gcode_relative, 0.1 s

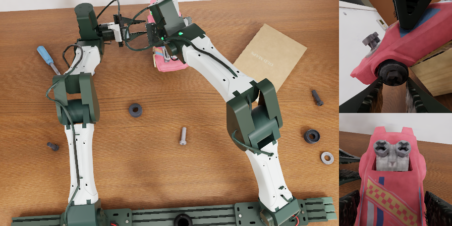R 556 16 145, 70 9 -71, 12 -99 0, 86. L 604 97 95, 13 -99 -2, -78 -9 -62, 33. Camera 16 28 886, 33 -1 -94, -5 -100 -1

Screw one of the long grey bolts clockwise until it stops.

T1 G91 G1 X0.0 Y0.0 Z0.0 A0.0 B0.0 C0.0 S73.6
T2 G91 G1 X0.5 Y0.1 Z0.8 A-1.4 B9.1 C0.0 S33.6
